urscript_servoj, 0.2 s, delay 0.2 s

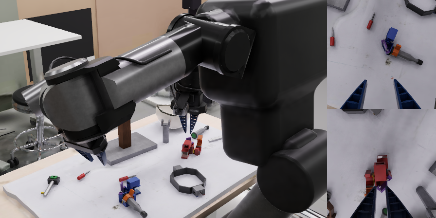R joints -73 -53 84 -97 -75 68 -140, 357 -157 97, -1 0 -100, 90 43 -1, 13. L joints -10 79 -20 -111 -82 -58 -32, 306 269 169, 13 -48 -87, -97 -26 0, 39. Camera -554 884 768, 65 -65 -40, -71 -70 0
servoj([-1.2755, -0.9174, 1.4728, -1.6941, -1.3166, 1.1788, -2.4368]) # right
rq_move(221) # right
servoj([-0.1731, 1.3815, -0.3502, -1.9411, -1.4300, -1.0166, -0.5644]) # left
rq_move(156) # left

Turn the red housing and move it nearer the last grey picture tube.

servoj([-1.2935, -0.9218, 1.5001, -1.7020, -1.3259, 1.1621, -2.4711]) # right
rq_move(224) # right
rq_move(158) # left
